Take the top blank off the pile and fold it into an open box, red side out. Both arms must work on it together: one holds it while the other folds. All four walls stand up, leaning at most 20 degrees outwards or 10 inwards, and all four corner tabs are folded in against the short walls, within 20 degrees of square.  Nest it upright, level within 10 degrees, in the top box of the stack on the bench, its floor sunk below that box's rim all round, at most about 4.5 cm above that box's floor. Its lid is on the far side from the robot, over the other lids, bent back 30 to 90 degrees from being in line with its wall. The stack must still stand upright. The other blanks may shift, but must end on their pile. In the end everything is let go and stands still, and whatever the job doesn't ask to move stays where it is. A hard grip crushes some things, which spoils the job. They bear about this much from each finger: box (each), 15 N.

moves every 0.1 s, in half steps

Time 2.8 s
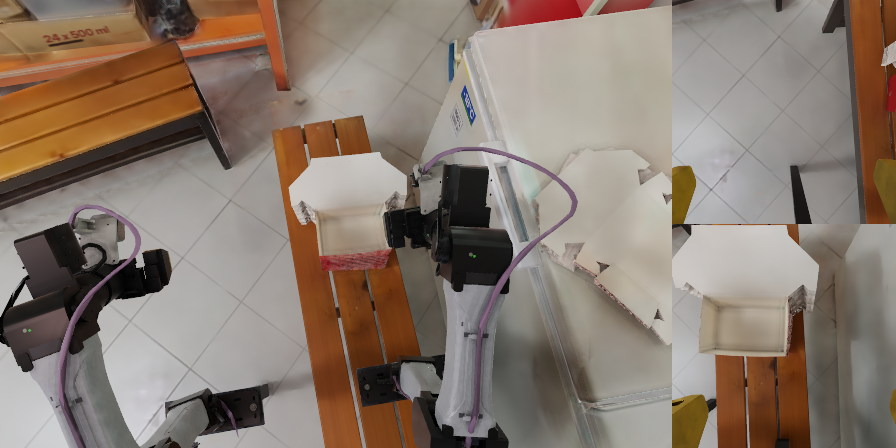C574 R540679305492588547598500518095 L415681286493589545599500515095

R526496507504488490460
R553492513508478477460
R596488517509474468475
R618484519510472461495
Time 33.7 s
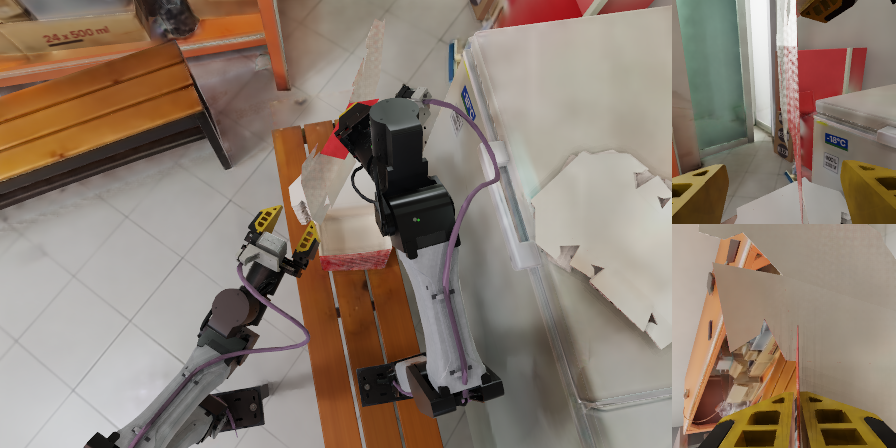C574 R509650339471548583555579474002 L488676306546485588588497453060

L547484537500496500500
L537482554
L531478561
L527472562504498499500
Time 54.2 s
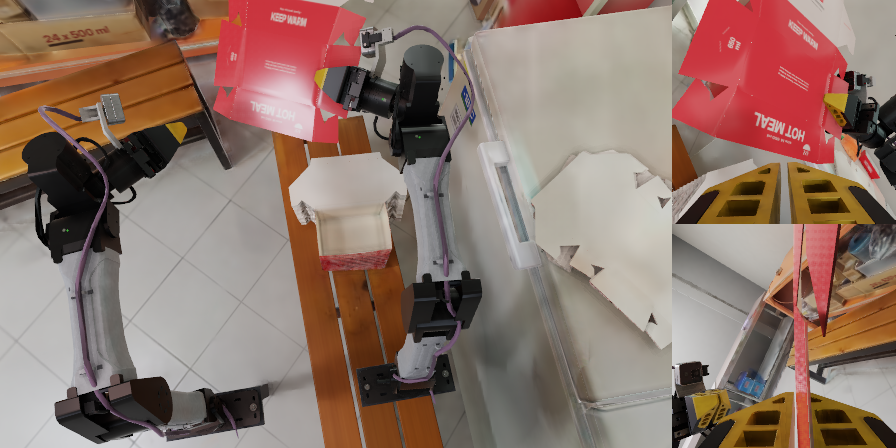C574 R494655361410510543533580550002 L441654337571513569548419466004

R505468465553480502500 L478514505436502444500
R507470463552480501500 L479516502436502444500
R507474458552480501500 L479516502439502445500
R509480458551482499500 L479516502439502445500
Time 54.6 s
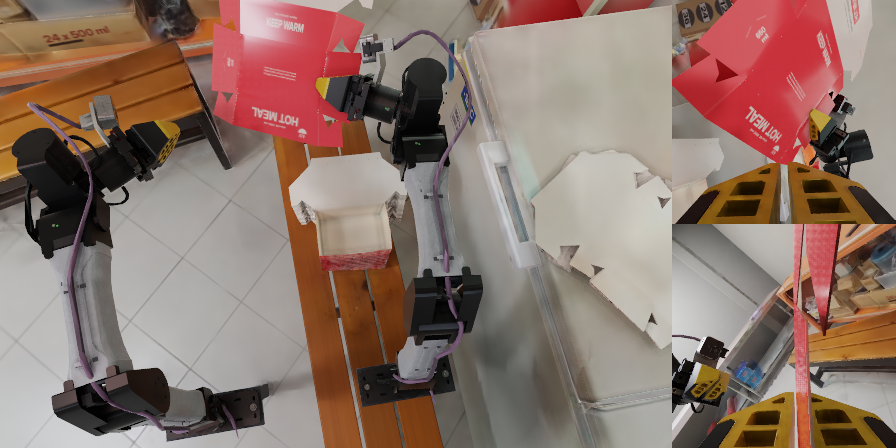C574 R495657359407503537528572564002 L439655337573514567528405489004

R510486459540486499500 L480512504452502457500
R510488466532490498500 L481508506465502467500
R508482473523494499500 L485506506479502480500
R506480478517496500500 L490504506488504487500
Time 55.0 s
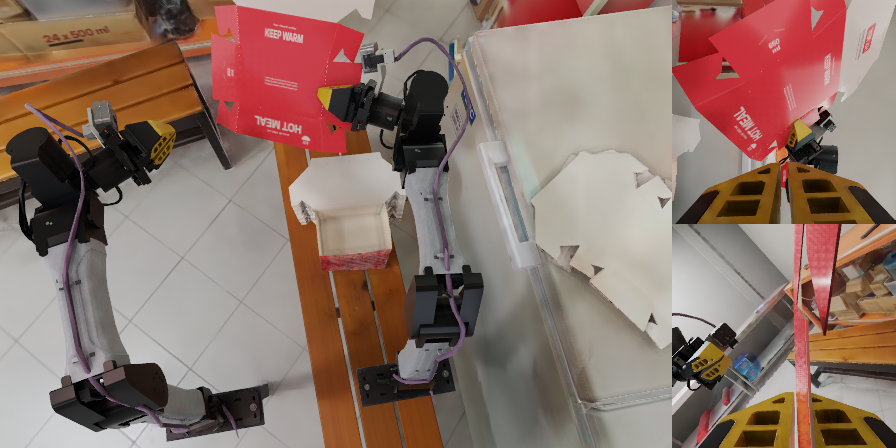C574 R495660356405499532524564573002 L437656337574514565512401509004

R507476480513498499500 L491504506493504492500
R506476483511498500500 L491504506495504493500
R506478483511498500500 L491504506496504495500
R506480483510498498500 L492504507498504494500
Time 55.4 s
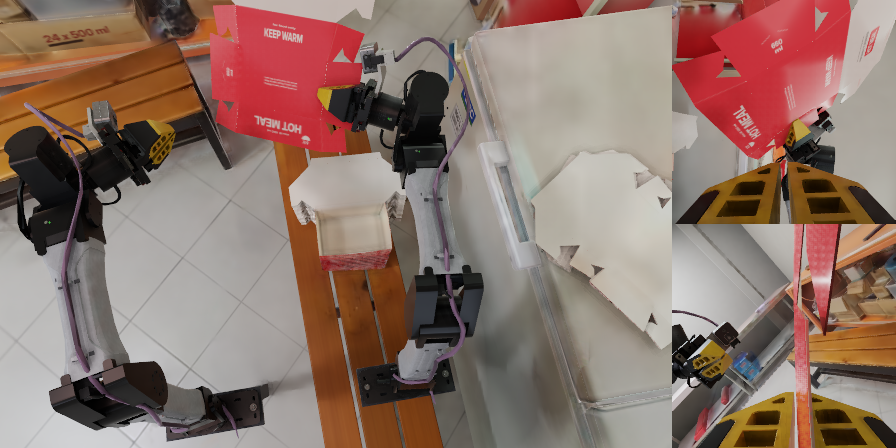C574 R495659356405498532524563574002 L436656337575514565510401510004

R506480483508498499500 L494504507
R507482486506498500500 L497504503
R505490491
L498496501
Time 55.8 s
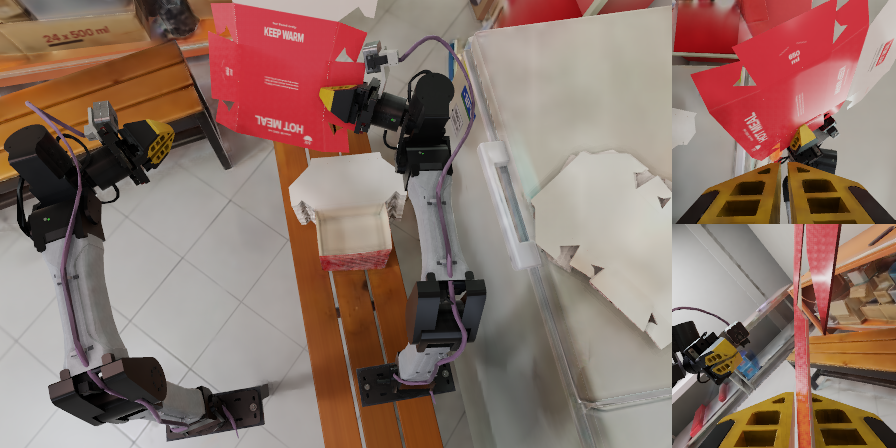C574 R496656354405497531523560577002 L436657337576514563508401512004

R499506503
R499506503
R499504503
R499504503
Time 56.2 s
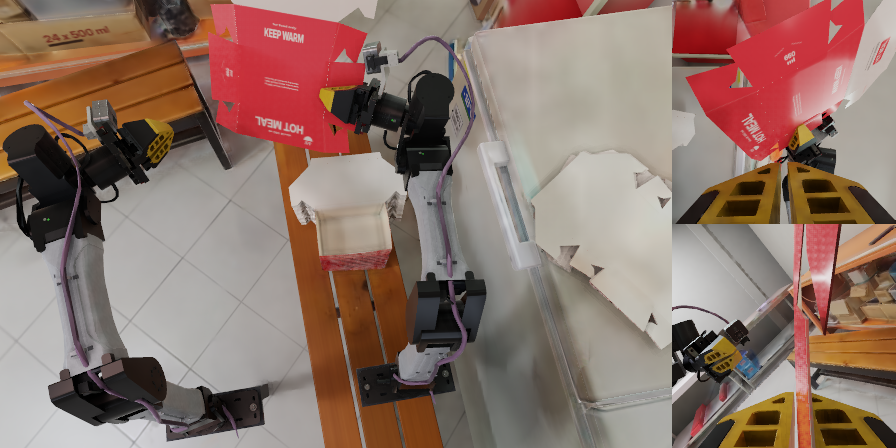C574 R496656354405497531523560577002 L436656337576513563508401510004

R499504503
R499504503
R499504503
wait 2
L511510521505496502500
L519520542510492504500
L539550564508492503500
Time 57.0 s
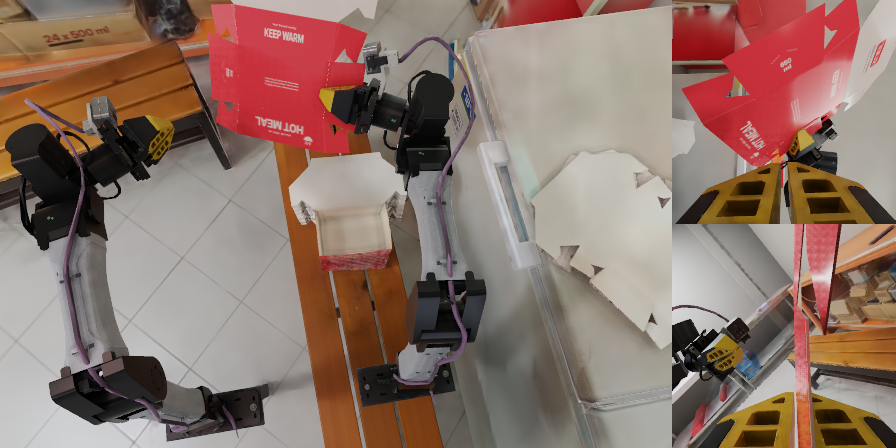C574 R496656354405497531523560576002 L437657340575512565510401507004

L559578576503494501500
L562594578497496499500
R501502504 L555594577495496498500
R501502504 L540576572497494499500
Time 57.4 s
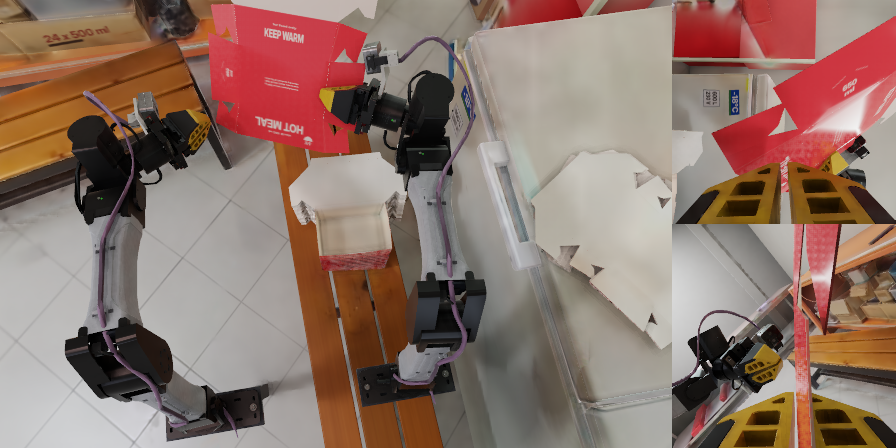C574 R496656354405497531523560576002 L446670350577513563509401509004

L532562569500492500500
L534544553501494502500
L539530538
L539508521
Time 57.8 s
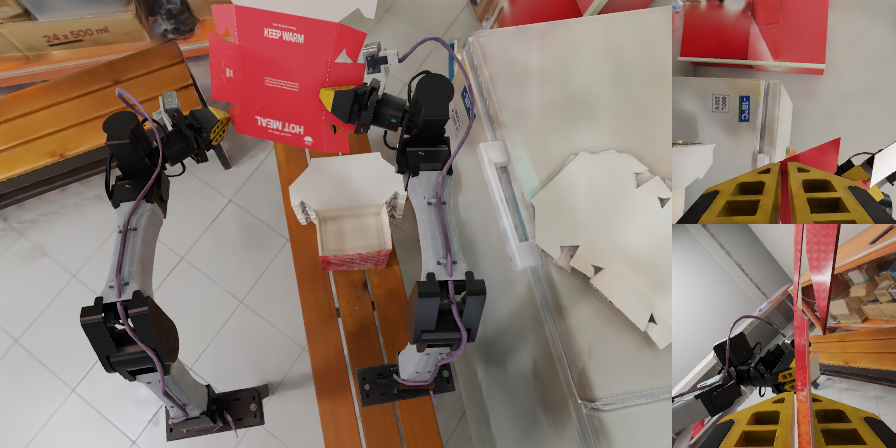C574 R496656354405497531523560576002 L452682359576515563509401512004

L535498512505496502500
L524500505503498501500
L518506501
R499500503 L499508492496500500500
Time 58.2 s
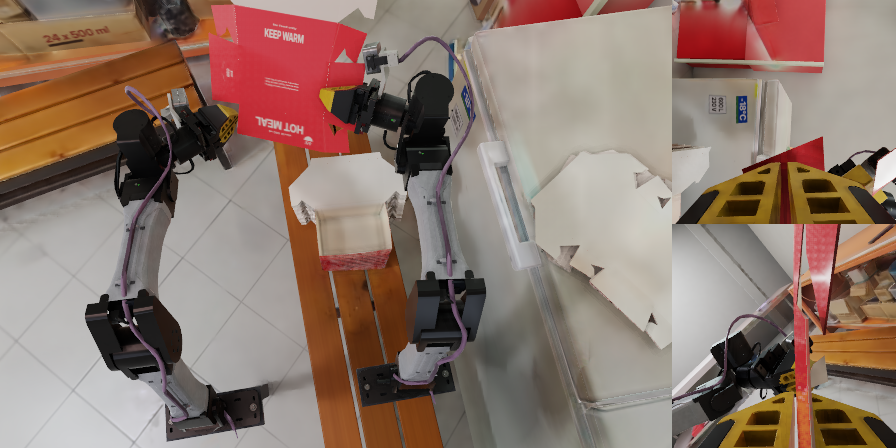C574 R496657354405498531523561576002 L456681359576514563509401510004

R499500503500502500500 L485508484491502499500
R491504506494504502500 L465502462483504500500
R482506509489506504500 L449494443477504501500
R474514515483506505500 L447460437483500500500
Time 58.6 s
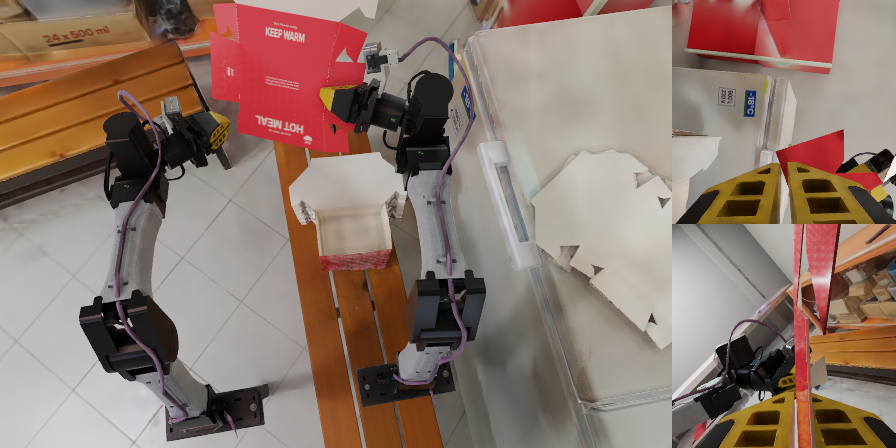C574 R496657355405498532524563574002 L449685357576519562508402521004

R464522517477506507500 L462416438496496500500
R455528516476504505500 L511410446509498496500
R453528517476504505500 L547426455514498492500
R466522512482504503500 L558486479508502493500
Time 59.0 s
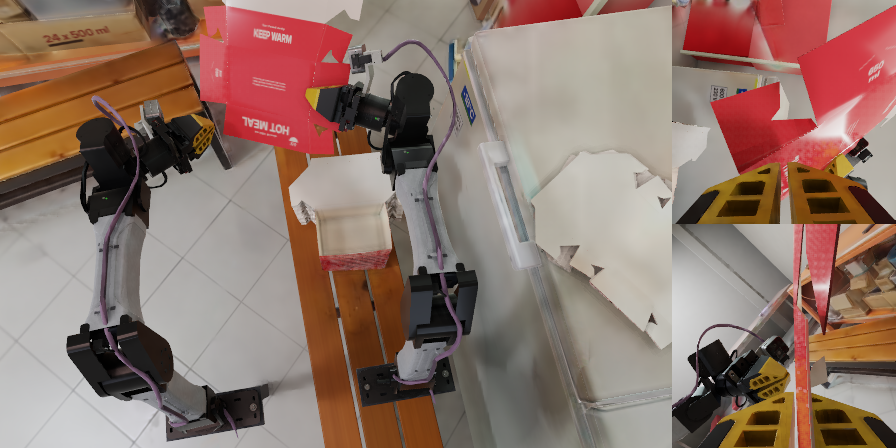C574 R489661356406499533522571567002 L448675350576517563506402519004

R477514507488502503500 L550534506500500496500
R491506504494502500500 L531550535495498498500
R494502502 L522558556493496499500
R494502500 L520546559491496499500
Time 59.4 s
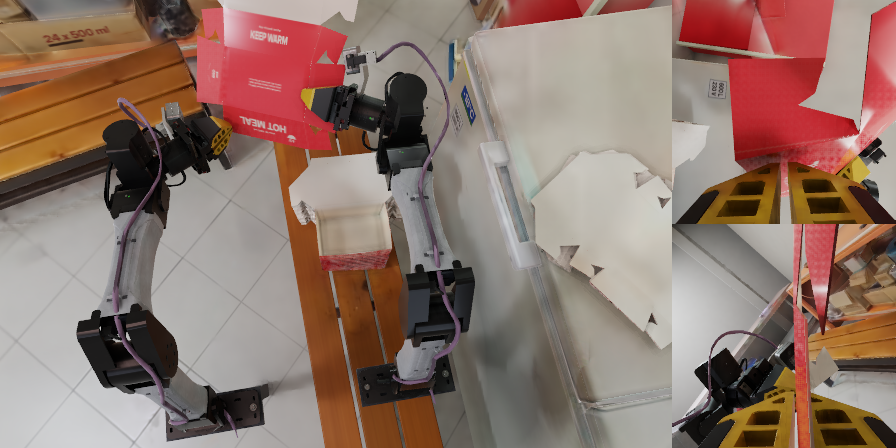C574 R488662357406499533522573565002 L454683354577517562504402522004

R494502500 L519522553
R494500500 L516492539
R495500498 L513482527
R495500498 L510488515503498501500
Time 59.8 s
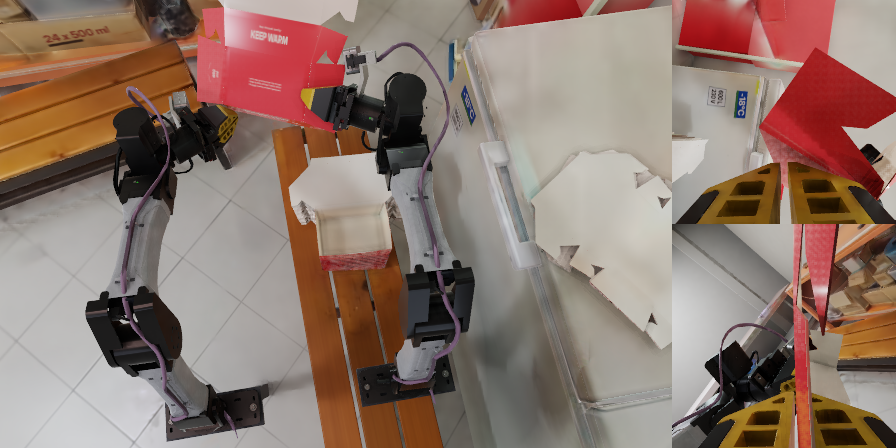C574 R488662357406499534523573564002 L455683360577516562504402520004

R495500498 L509500507
R497498497504498499500 L497500486502500499500
R496496495508498499500 L488494470504500500500
R492500490518494497500 L463476446512498497500
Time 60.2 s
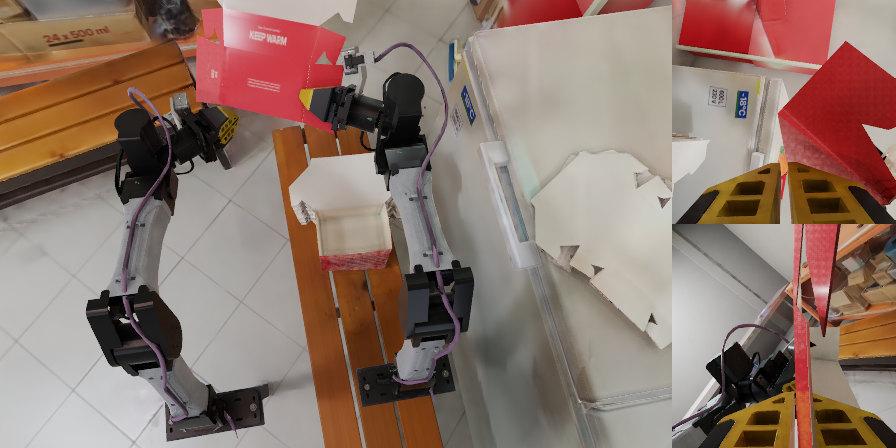C574 R487662357406500534523573564002 L455684360577516562504402520004

R488504487527492493500 L443444424521496494500
R484512483539488491500 L427428422517490493540
R481522475547482488500 L426430429506488493540
R475536471553478487500 L441448455486488493537
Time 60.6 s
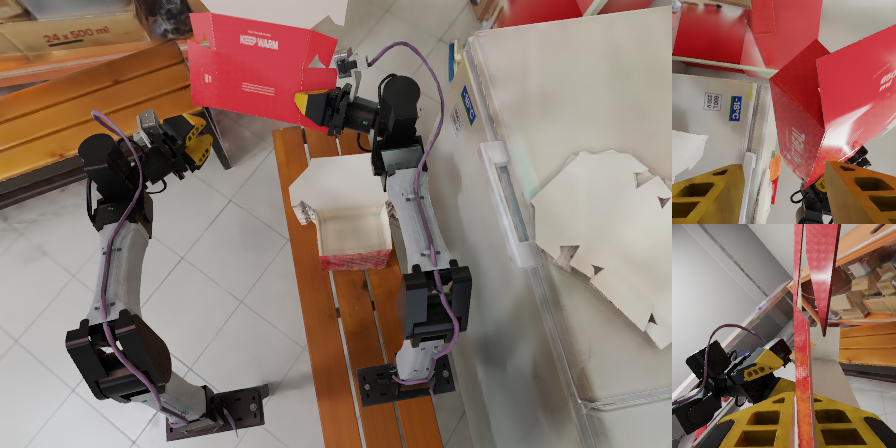C574 R484663355404499529522561576002 L441679350572512568499402518046

R470544469559474485500 L449474475465488488516
R468546470556476484500 L452476489457488485509
R470544469552476485500 L452464493457488485500
R479532476537482489500 L467460513468490489500
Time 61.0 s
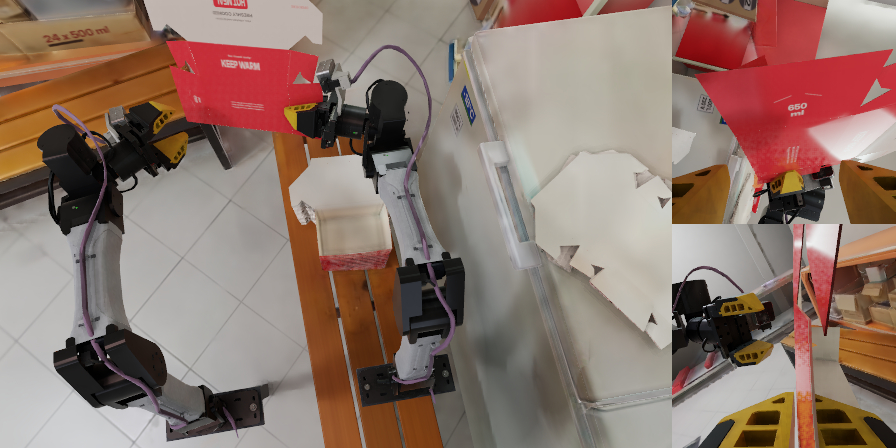C574 R479668352402499519517538591002 L432669349568516571494404528058

R489526483521488494500 L482464531473492492500
R496522491507492497500 L503476550483494494500
R500520494 L514486561488496496500
R500520496 L527508567490496497500
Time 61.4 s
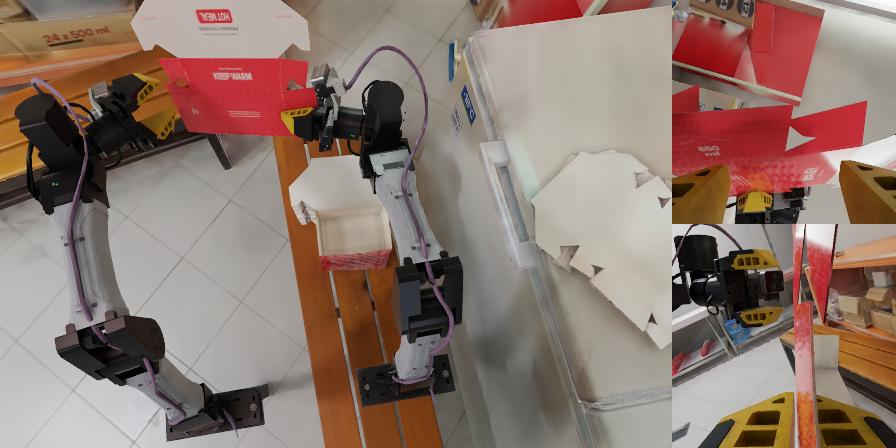C574 R478668350401500516515531594002 L430662356567517572492405530058

R500518496 L531522572490496497500
R500518496 L536530557490496497500
R501514497 L537524543490496497500
R501508497 L534516525493496499500
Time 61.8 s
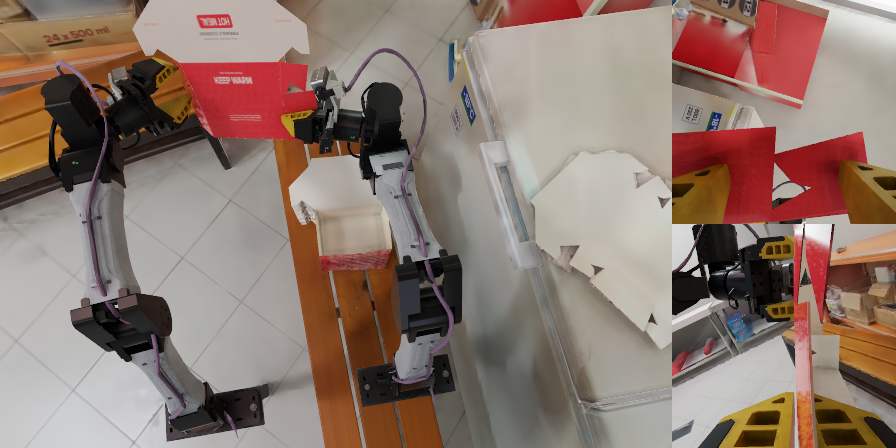C574 R478671350401500514514533593002 L436665366568518571491406532058

L529502514
L521500509
L516500507498498501500
L510500504
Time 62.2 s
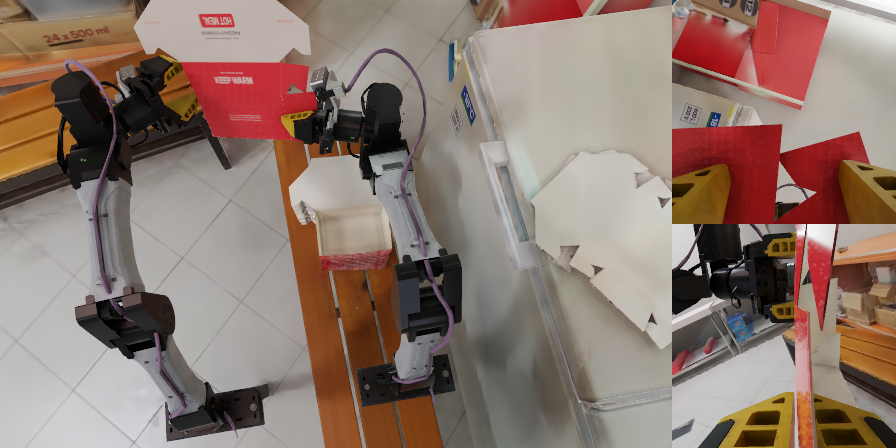C574 R478671350401500514513532594002 L438665367567519572491406533058

L508500503
L508502503
L508502503
L508502503
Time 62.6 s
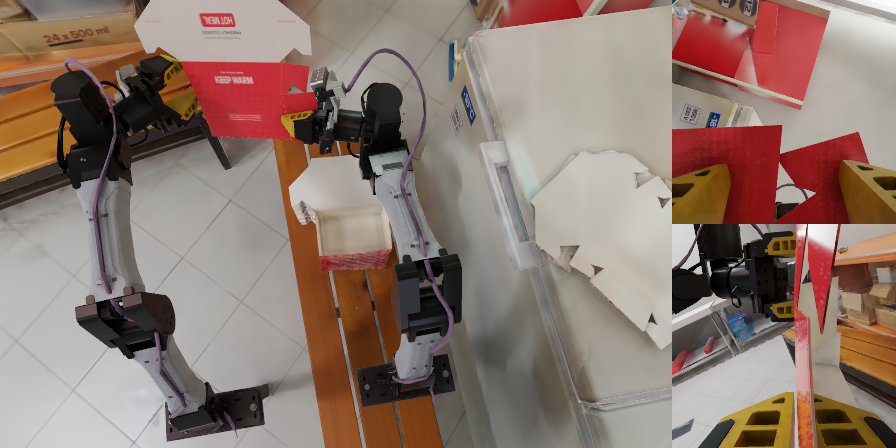C574 R478671350401500514513532594002 L438665368567519572491406533058

L508504503
L505504502
L503504501
L501504502
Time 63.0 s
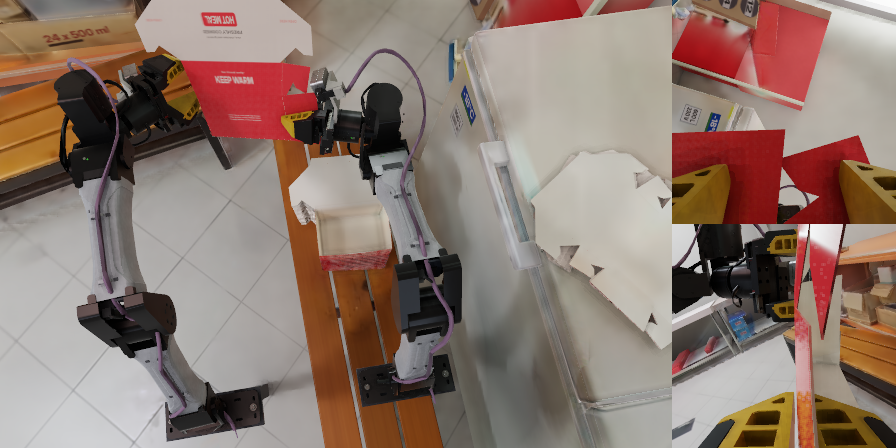C574 R478671350401500513513532594002 L439665368567519572491406533058

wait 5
L488502498502502499500
L475506497504504500500
L467516498507502501500
L461526499512502504500
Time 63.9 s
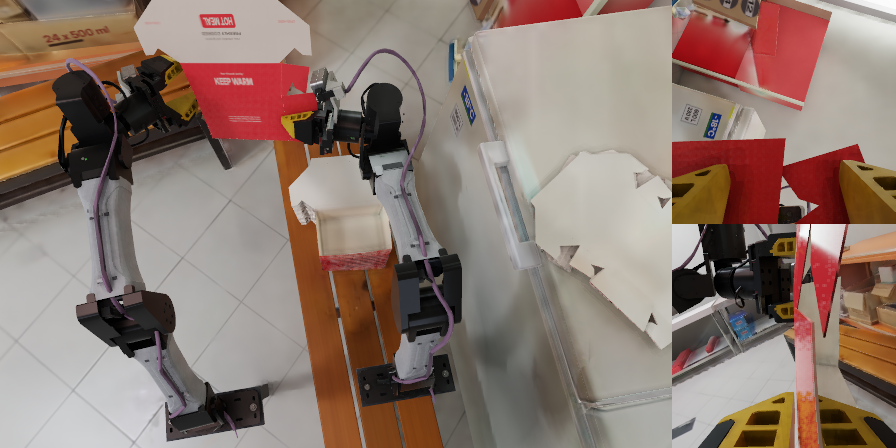C574 R478671350401500513512532594002 L437667368567519572491406533058

L474546493510500503500
L491554484507500501500
L515528474508502503500
L527484470512502504500
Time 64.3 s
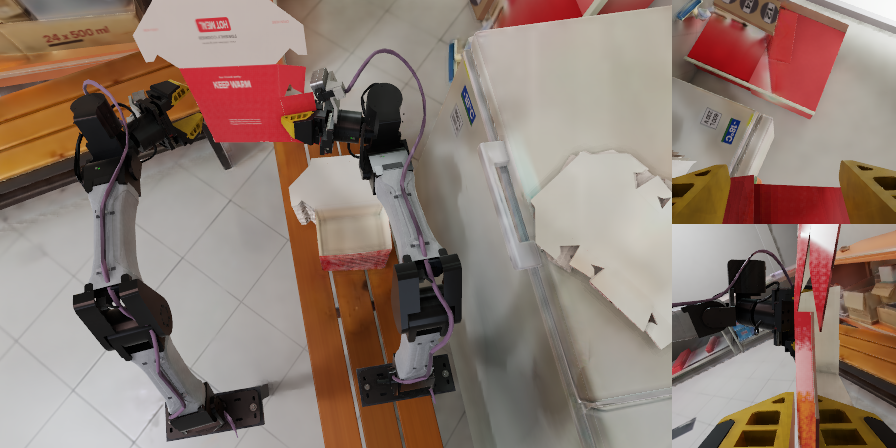C574 R478671350401500513512532594002 L435685368566524571489410541058

L532444472519502505500
L533434476519502505500
L524444479517502504500
L515458483512500502500
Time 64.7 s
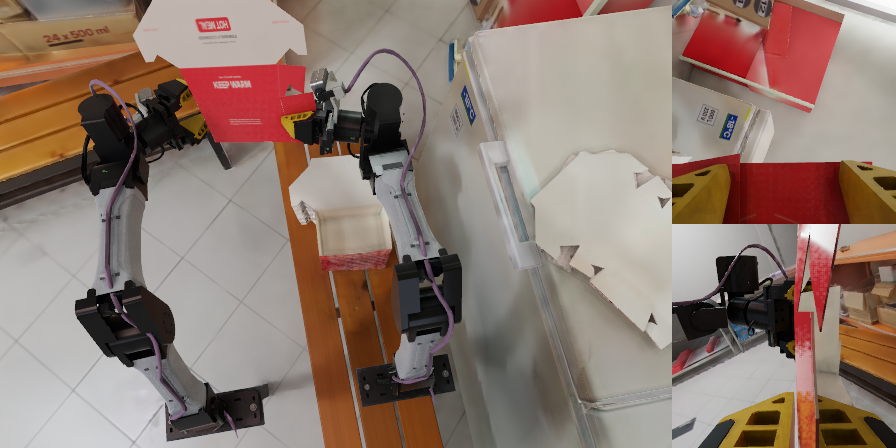C574 R478671350401500513512532594002 L439681367567521571491407537058

L507470484507500501500
L502470484507498501500
L502468484507500501500
L502468484507500501500
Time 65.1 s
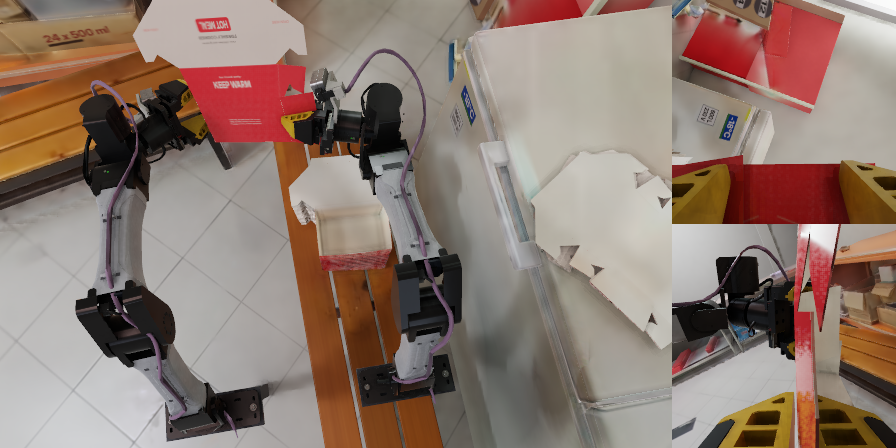C574 R478671350401500513512532594002 L440681367567521571490408537058

L502466484507500501500
L503468486507500501500
L503476490507500501500
L500490496
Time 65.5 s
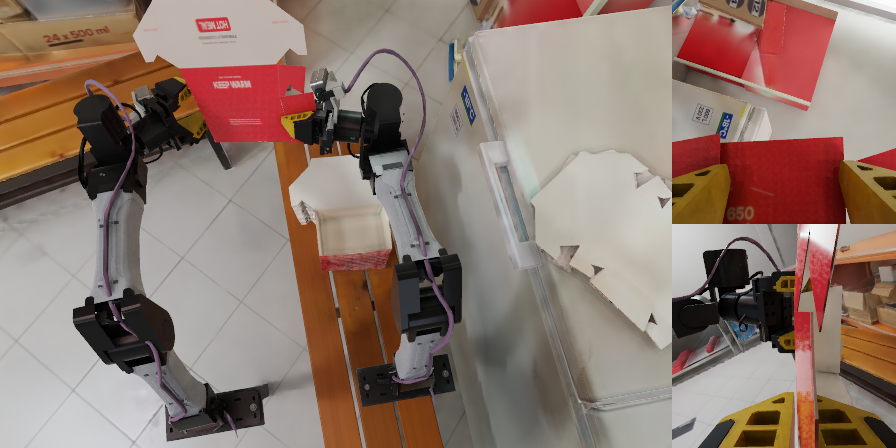C574 R478671350401500513512532594002 L440676364567519572491406533058

L498504501
L499510503
L499508503
L499508503
L499508503
L499508503
L499508503
L499506503
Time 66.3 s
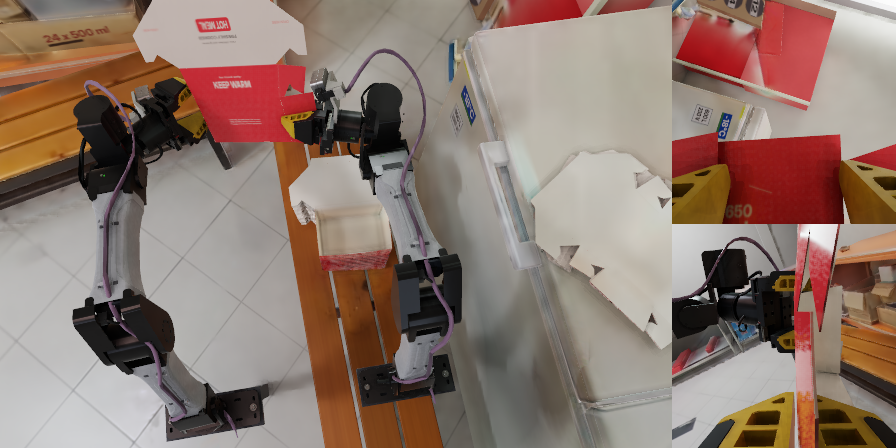C574 R478671350401500513512532594002 L440676364567519572491406533058

L499506503
L499506503
R500498500 L490506496
R499496503503502501500 L480508489498502501500
R492484518509514505500 L462492485501496502500
R488472535517524510500 L444470479504490505500
R475454549523536521500 L439426471510482509500
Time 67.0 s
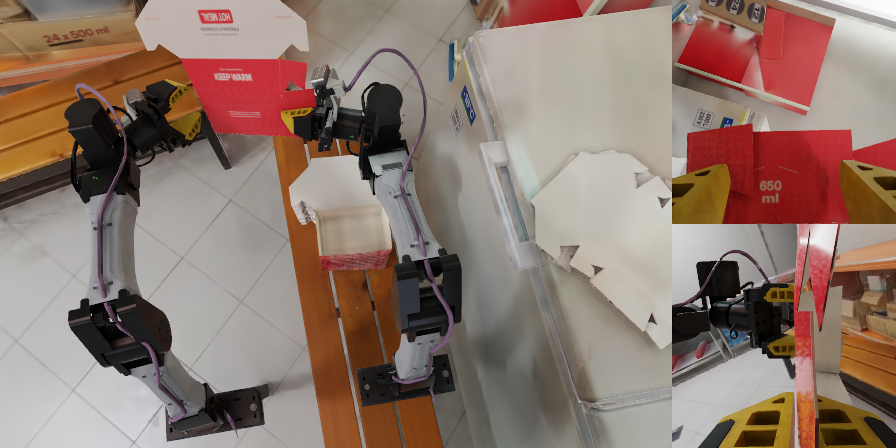C574 R478669352402498520518528594002 L434677364564520574490406534058

R458442556529540529500 L441384461519476514500
R452436552527542541500 L450340447528472517500
R456434550526542548500 L454312439534470521500
R467434535528538553500 L453310433534468521500
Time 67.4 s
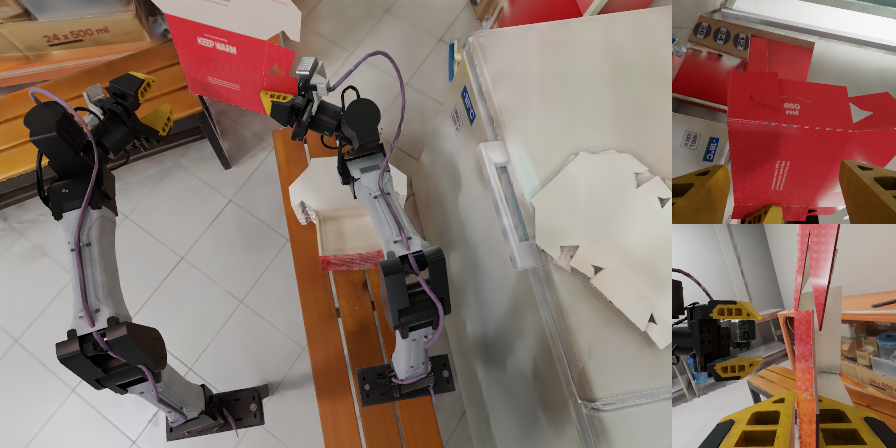C574 R469661358408480535531520593002 L426658358553515583492403523058

R474430521531536556500 L451324431532464520500
R471474509545532536500 L450342434525462520500
R464518502554530517500 L449354439523458519500
R461572501558532498500 L451352438523456519500
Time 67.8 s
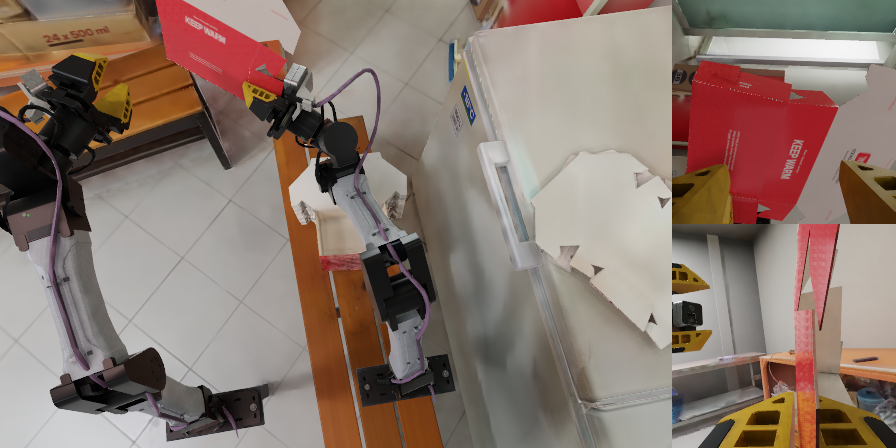C574 R462658359418459539541506591002 L420634349538506593498400507058

R458608502559534487500 L455350432522454521500
R450628505550532473500 L456380429513454523500
R446632505544530465500 L454416430503454524500
R440612501537526457500 L446518453473456524500
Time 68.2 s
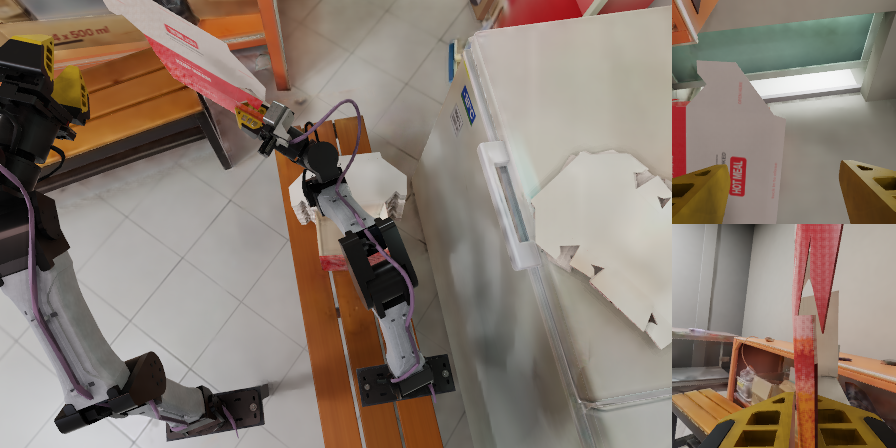C574 R454678359417463541550480584002 L415614340518498598508400497058

R436594498534522450500 L439592471450458525500
R434584492532518446500 L439644473431464526500
R435584489531514442500 L441664466422468527500
R439580482530510440500 L448664452421474530500
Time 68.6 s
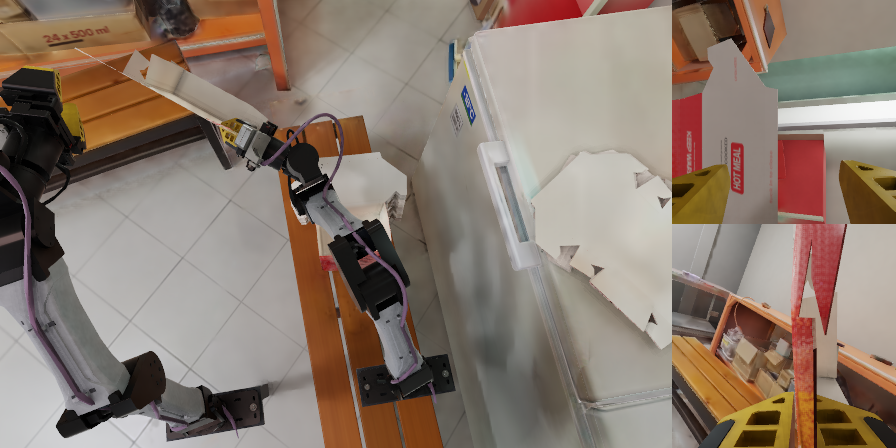C574 R444690357411478541546454576002 L408630336501527596517405527058

R440576475530506440500 L453668442418478531500
R449558469531502449500 L459650437423486529500
R455538464530500456500 L467636434427490527500
R468514468528498467500 L475608443440496522500
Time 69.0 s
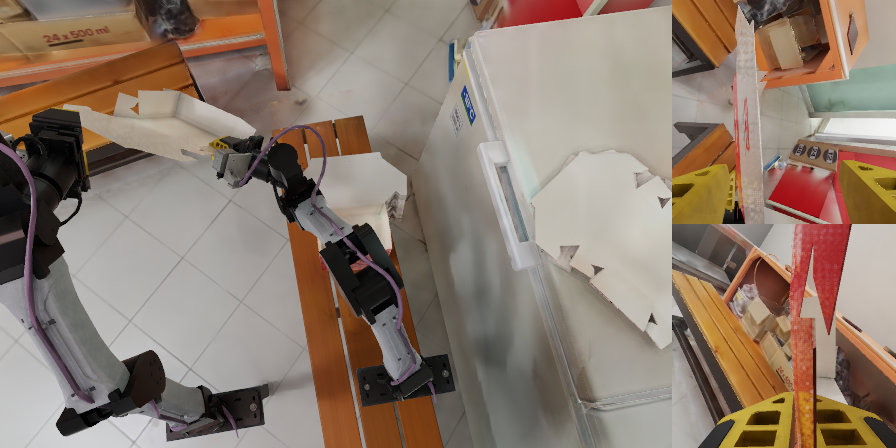C574 R436702352408497539531435569002 L404648328490556582524421557058

R475500471523498476500 L478586451451498518500
R485488478516498487500 L485556467468498511500
R491482484510498494500 L489534479480500508500
R496478489508500499500 L490522487487500505500
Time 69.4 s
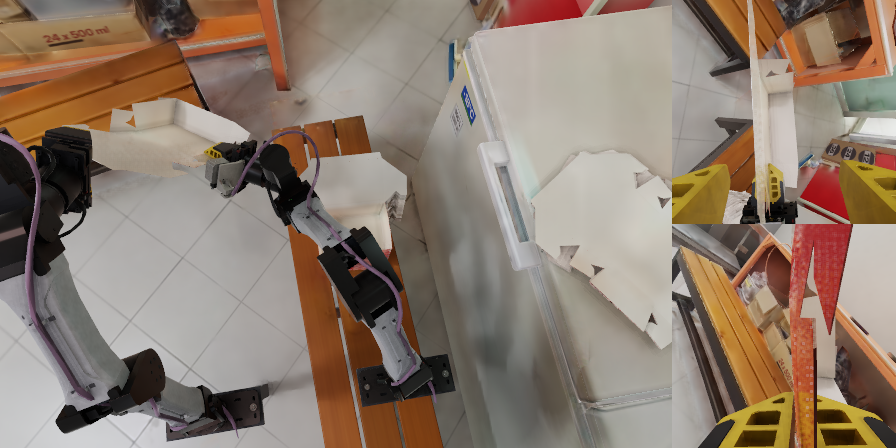C574 R434704350407503537524428566002 L403655324487566574527431567058

R496474491505500502500 L492518490489500504500
R496470491506500504500 L491516493491498504500
R496470491 L491516493491498504500
R496470489 L491510495493498503500
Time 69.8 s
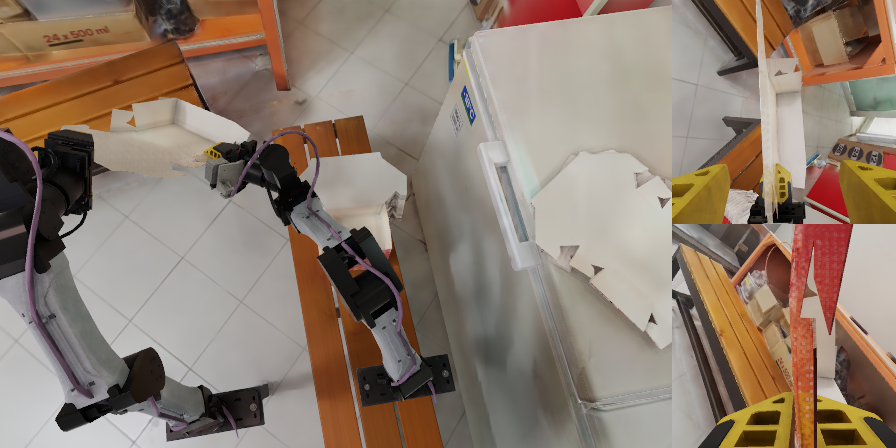C574 R434704350407503537524428565002 L402657324486568572528433569058

R496474491 L494504496
R500480494 L497498497
R501492497 L500496496
L501496497
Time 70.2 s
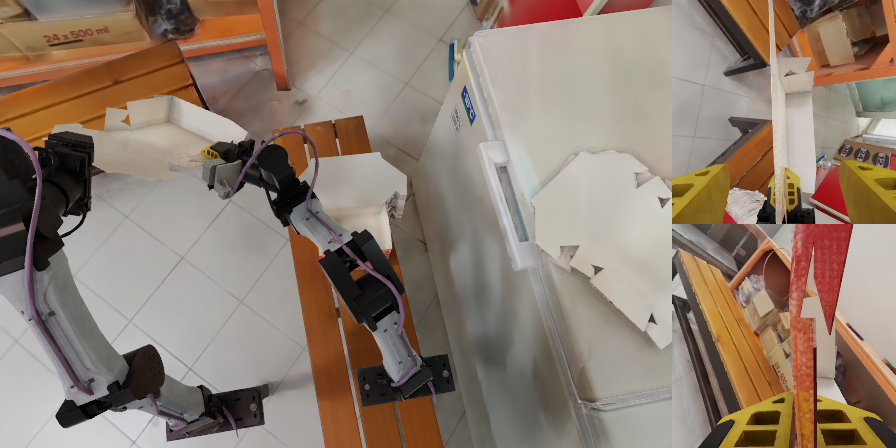C574 R433701348407501537524427564002 L402658323485570570528435571058

L502496499
L502494499
L500494500
L502494499
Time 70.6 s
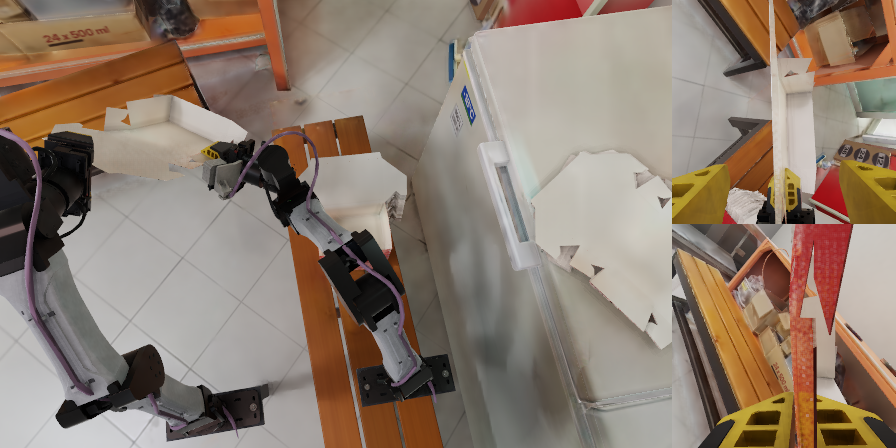C574 R433700348407501537525427563002 L402657323485570570528435570058

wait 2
R501504502
R501504502
R501504502
L496508510502504499500
L489516522502506499500
L477530535500508500500
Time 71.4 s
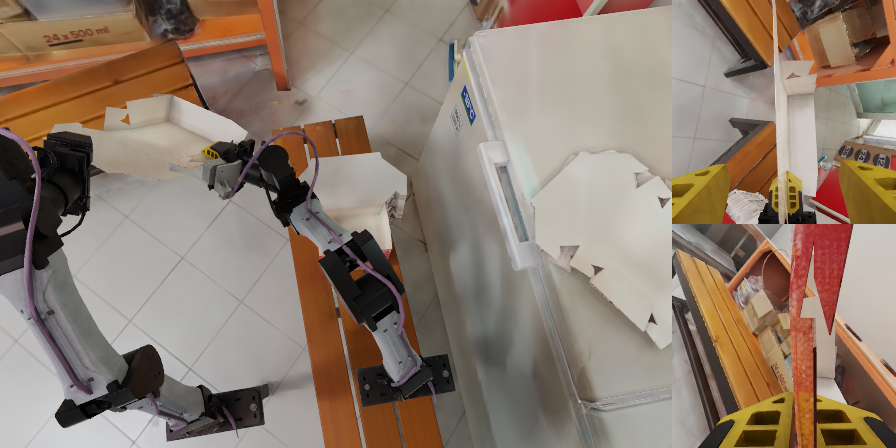C574 R433700348407500537525427563002 L400658324485570570528435571058

L469536547500508500500
L468546558500506500500
L471552566
L483548559
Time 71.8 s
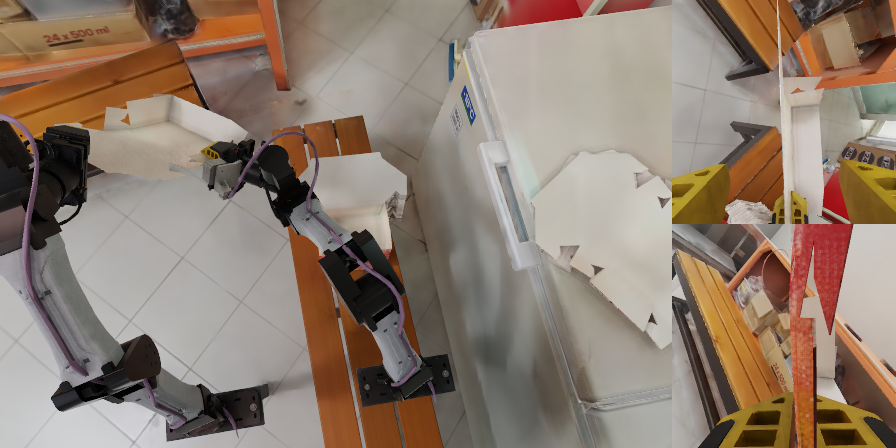C574 R433700348407500537525427563002 L395664330486570569529436571058

L490544549501504497500
L496538538
L500530532499504498500
L502524525499504498460
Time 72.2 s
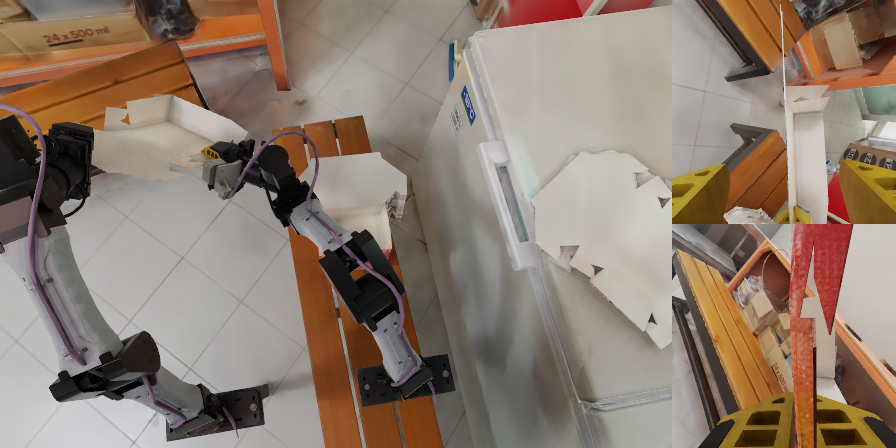C574 R433700348407500537525427563002 L394669333486571569529436571049

L501520519499504498460
L502516516499504498466
L502514514499504498487
L503516512499504498495
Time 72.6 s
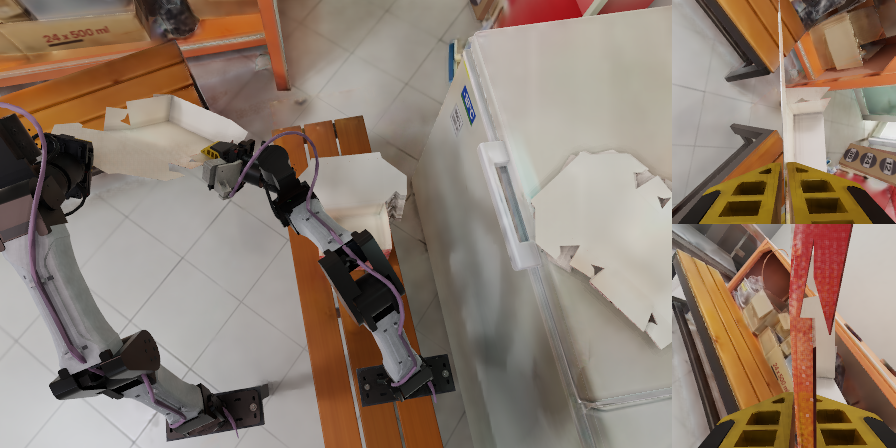C574 R433700349407500537525427563002 L394669334486571569529436571003

L503516512
L503516512
L503512507
L504512505
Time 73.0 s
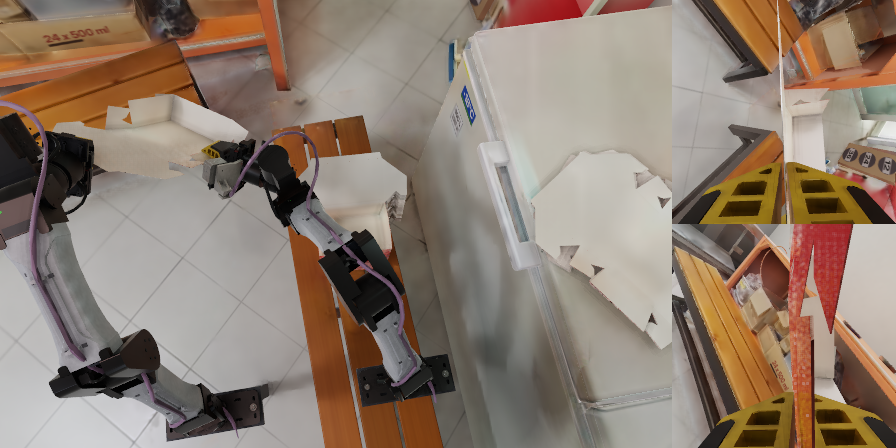C574 R434701349408501538526427563002 L394670335486570570529436571002

L503510503
R497500497 L504508500
R497498497 L504506499
R497498497 L504506499
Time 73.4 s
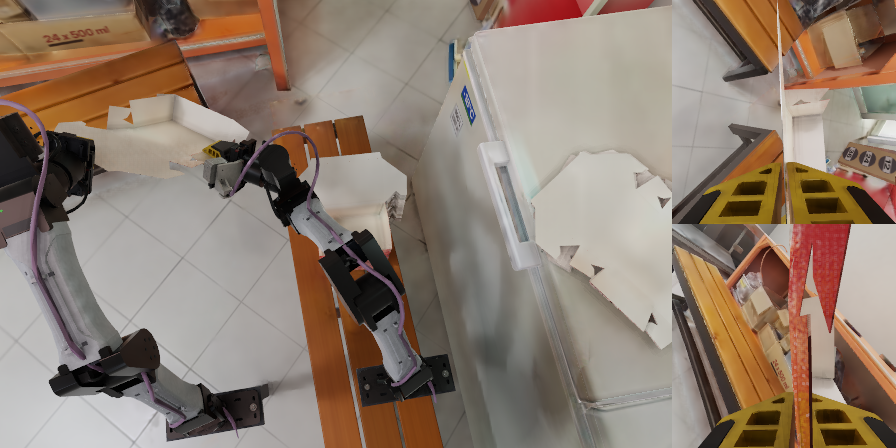C574 R434701349408501539526427564002 L394670336487570570529436571002

R497498497 L504504499
R497496497 L504504499
R497496497 L504504499
R497496497 L504504499
R497496497 L504502499
R497496497 L504502499
R497496497 L504502499
R497494497 L503502497
R499494496 L503500497
R499494496
R499494496
R499494496
R494492490500496500500 L500500489495498498500
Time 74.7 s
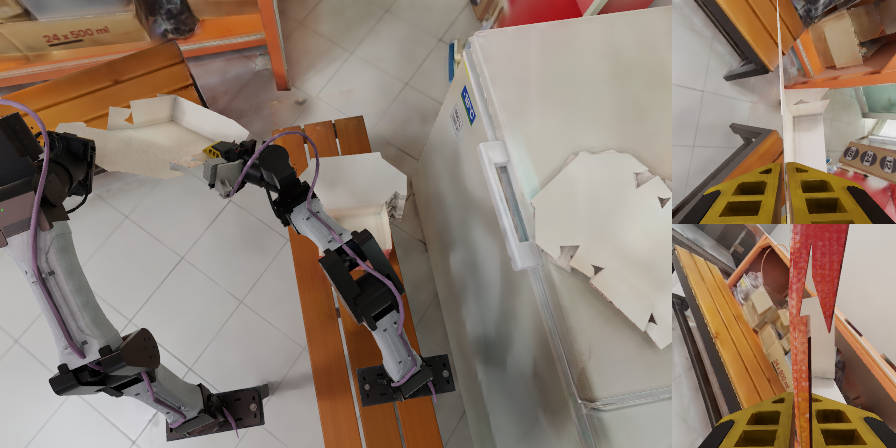C574 R434701349408502538525427564002 L394671336487571569529436571002

R491492482 L499500481493496499500
R484492470500492500500 L492492471494492500500
R477494460498492501500 L486482465495488504500
R473496448496490500500 L477468460499484507500
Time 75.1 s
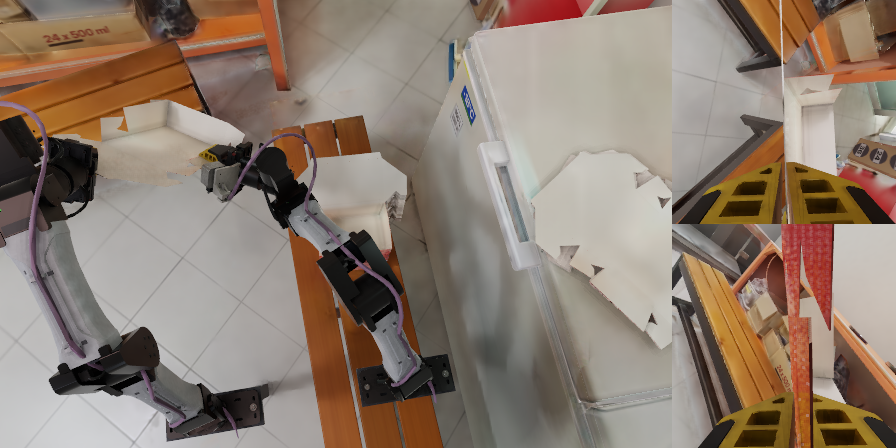C574 R431702346406501535523427565002 L394673332487576564527441576002

R466490436496488500500 L474458452500482506500
R463484429498486501500 L473452448503482507500
R463478424498484501500 L475448448505482507500
R465468424499484503500 L478446446507482508500
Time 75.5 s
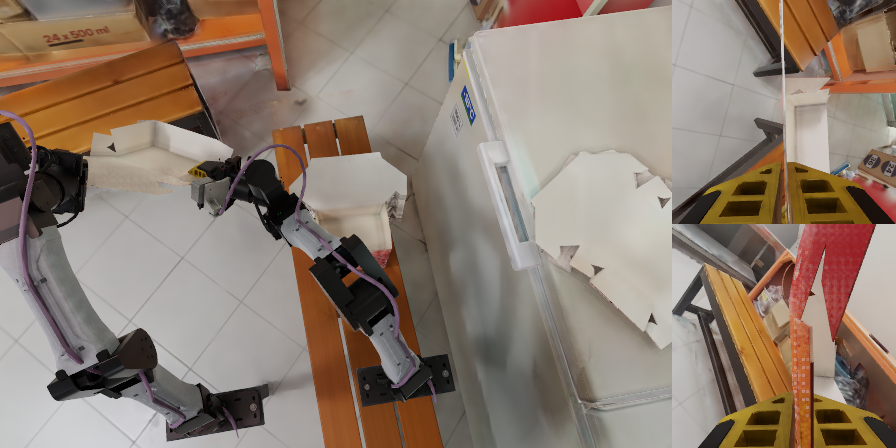C574 R425705338404503528518429569002 L390673326483579559523445580002

R465460424501484504500 L478444446507480508500
R467458425501486504500 L478448444507480508500
R472462431499488503500 L469454444506478509500
R475474439498490501500 L462460442506476509500
